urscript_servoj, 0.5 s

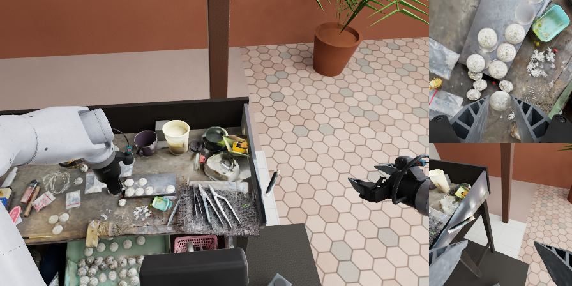R joints 12 35 -12 -119 67 34 31, 351 -404 200, 76 30 -58, 36 -93 -2, 82. L joints 143 66 -106 -88 -85 31 -38, 441 243 61, 0 0 -100, -90 -44 0, 27. Camera -37 -15 822, 64 -4 -77, -7 -100 -1
servoj([0.2174, 0.6052, -0.2074, -2.0840, 1.1624, 0.5860, 0.5498]) # right
rq_move(1) # right
servoj([2.4958, 1.1435, -1.8547, -1.5373, -1.4760, 0.5436, -0.6623]) # left
rq_move(172) # left

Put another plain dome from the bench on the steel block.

servoj([2.7012, 1.3974, -2.0414, -1.2437, -1.6737, 0.7295, -0.6327]) # left
rq_move(208) # left
